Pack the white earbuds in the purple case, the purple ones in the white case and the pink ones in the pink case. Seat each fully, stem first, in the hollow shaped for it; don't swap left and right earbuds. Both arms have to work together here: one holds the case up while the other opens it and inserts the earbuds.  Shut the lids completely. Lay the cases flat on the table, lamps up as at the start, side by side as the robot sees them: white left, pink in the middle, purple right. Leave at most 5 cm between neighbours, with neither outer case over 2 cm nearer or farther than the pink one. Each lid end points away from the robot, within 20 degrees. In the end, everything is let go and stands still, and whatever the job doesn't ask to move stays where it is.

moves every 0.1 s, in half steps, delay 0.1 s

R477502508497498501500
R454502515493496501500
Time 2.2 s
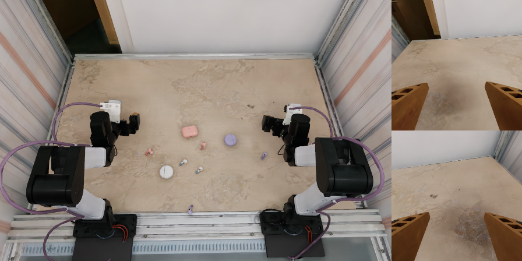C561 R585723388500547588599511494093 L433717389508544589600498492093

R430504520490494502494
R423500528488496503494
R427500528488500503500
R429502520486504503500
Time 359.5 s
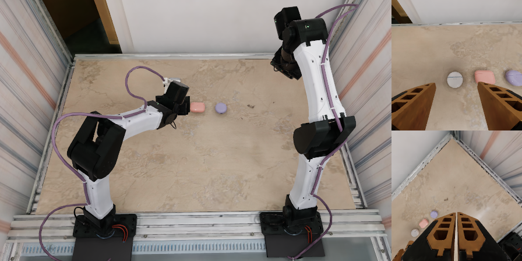C561 R578669395526590533571505430000 L482716402501569573600498500068

R503504484492500499500 L493498506
R503504482492500499500 L493500506
R503504482492500499500 L493500506
R503504482492500499500 L493500506
R503504484492500499500 L493500506
R503504484492500499500 L493498506
R503504484492500499500 L494500504
R503504482492502499500 L495502502
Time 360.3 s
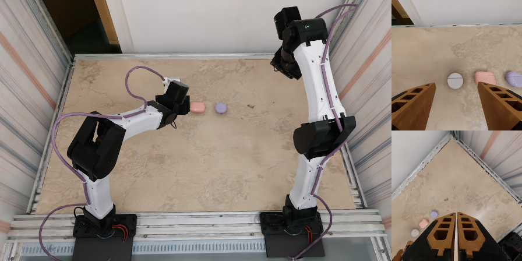C561 R578669395526590533571505430000 L481715403500568574600498501068

R503504484492500499500 L496504500
R503504484492500499500 L496504500
R503504482492500499500 L498506499
R503504482492500499500 L498506499
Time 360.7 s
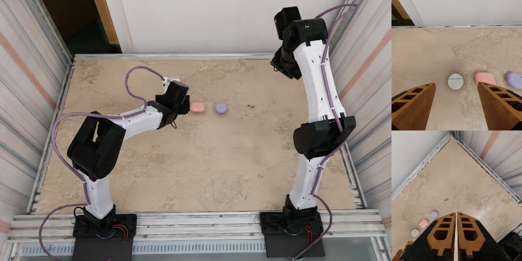C561 R578669395526590533571505430000 L481715403500567574600499501068

R503504484492500499500 L498504499
R503504484492500499540 L498506499
R503504484492500499540 L498506499
R503504484492500499540 L499506497
R503504484492500499521 L499506497
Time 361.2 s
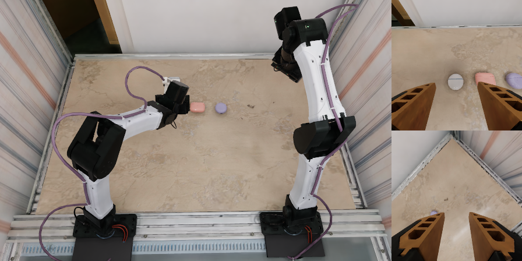C561 R578669395526590533571505430044 L481715403500567574600498501068

R503504484492500499513 L499506497
R503504484492500499500 L498506499
R503504484492502499500 L498506499
R503504484492502499500 L498506499
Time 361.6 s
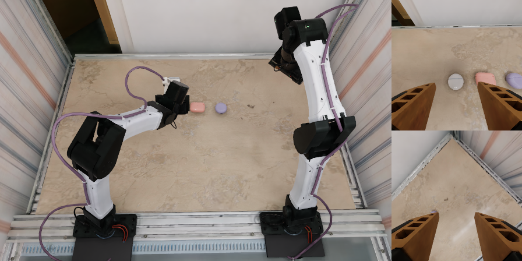C561 R578669395526590533571505430060 L481715403500567574600499501068

R503504482492500499500 L498504499
R503504482492500499500 L498504499
R503504482492500499500 L499504497
R503504484492500499500 L501504498
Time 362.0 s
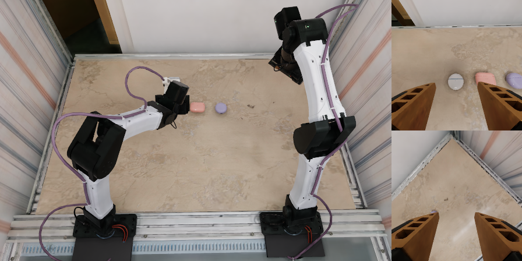C561 R578669395526590533571505430060 L481715403500567574600499501068

R503504482492500499500 L499504497
R503504482492500499500 L498504499
R503504484492500499500 L498504499
R503504484492500499500 L500504500
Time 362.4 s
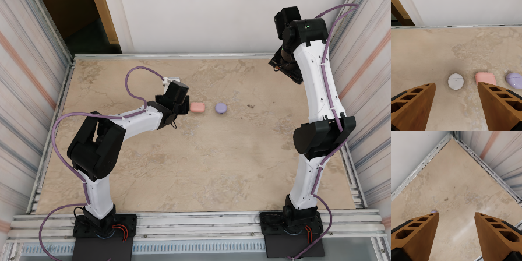C561 R578669395526590533571505430060 L481715403500567574600499501068

R503504484492502499500 L500504500
R503504484492500499500 L500504500
R503504482492500499500 L498504499
R503504482492500499500 L500504500
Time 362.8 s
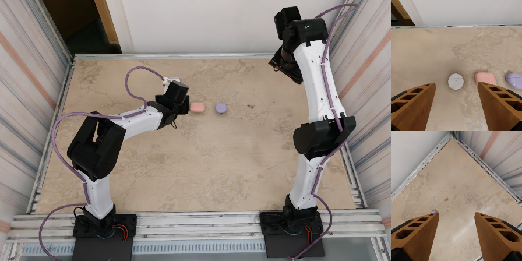C561 R578669395526590533571505430060 L481715403500567574600499501068

R503504484492500499500 L501504498
R503504484492500499500 L501504498
R503504484492500499500 L498504499
R503504482492502499500 L498504499
R503504482492502499500 L498504499
R503504484492500499500 L501504498
R503504482492500499500 L500504500
R503504482492500499500 L498504499
R503504482492500499500 L498504499
R503504484492500499500 L500504500
R503504484492502499500 L501504498
R503504484492500499500 L500504500
R503504482492500499500 L500504500
R503504482492500499500 L498504499
R503504484492500499500 L500504500
R503504484492500499500 L500504500
R503504484492500499500 L501504498
R503504484492500499500 L501504498
R503504484492500499500 L498504499
R503504484492500499500 L498504499
R503506482492500499500 L498504499
R503506482492500499500 L500504500
R503506482492500499500 L500504500
R503506482492500499500 L500504500
done
